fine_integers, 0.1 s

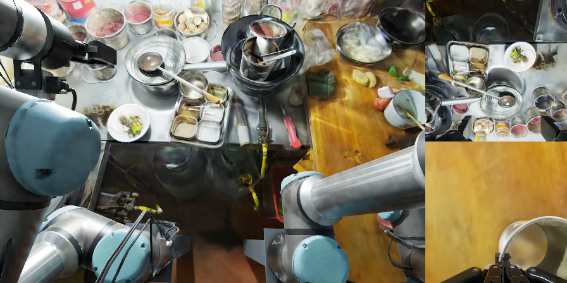R 133 -567 150, -2 -11 -99, -18 -98 11, 4. L 373 281 600, 46 0 -89, 1 100 1, 87. Camera 48 16 988, 38 2 -93, 3 -100 -1
13299,-56692,14990,30161,-2682,-220,419,37252,28115,59970,182,26580,84,8715

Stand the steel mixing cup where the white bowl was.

13297,-56592,14777,30230,-2683,-231,2947,37254,28113,59972,182,26580,84,8716
